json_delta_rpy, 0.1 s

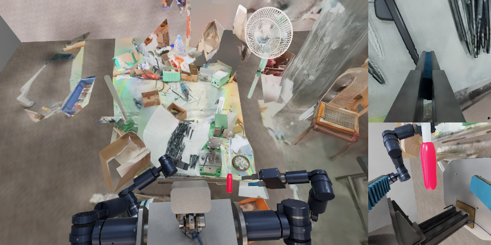R 213 -301 332, 13 84 -53, -9 -52 -85, 91. L 443 29 18, 24 -31 -92, -46 -87 18, 0. Camera -84 15 1323, 56 -1 -83, -5 -100 -2

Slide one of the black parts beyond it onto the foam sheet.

{"right": {"grip": 1.00}, "left": {"position": {"x": -5.0, "y": -1.3, "z": -0.2}}}
